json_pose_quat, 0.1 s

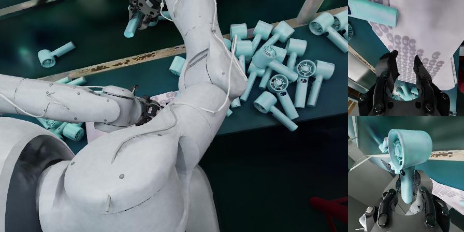R 516 -171 163, 10 71 -70, -41 -61 -68, 27. L 227 -156 68, 20 -10 -97, -89 40 -22, 29. Camera 12 -343 800, 24 14 -96, -15 -97 -18
{"right": {"position": [0.516, -0.171, 0.163], "rotation": [0.387, -0.897, 0.212, 0.038], "gripper": 0.027}, "left": {"position": [0.227, -0.156, 0.068], "rotation": [0.058, -0.538, 0.835, -0.097], "gripper": 0.029}}

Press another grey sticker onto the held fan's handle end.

{"right": {"gripper": 0.010}, "left": {"position": [0.222, -0.158, 0.062], "rotation": [0.039, -0.532, 0.843, -0.069], "gripper": 0.030}}
